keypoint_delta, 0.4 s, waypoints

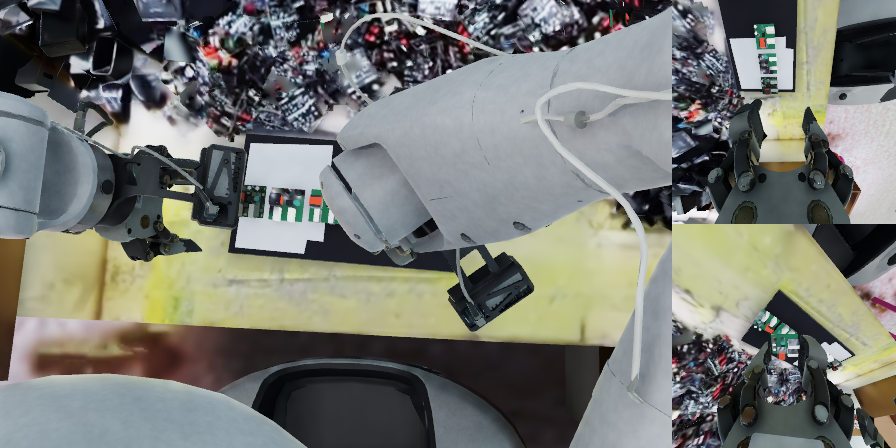R -60 866 122, -1 100 -1, -82 -2 -57, 38. L -277 824 130, 33 94 -1, -11 3 -99, 52. Camera 942, -16 98 14, 99 16 0

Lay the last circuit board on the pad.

R451505518471498509538500493 L421489490543480494541479503
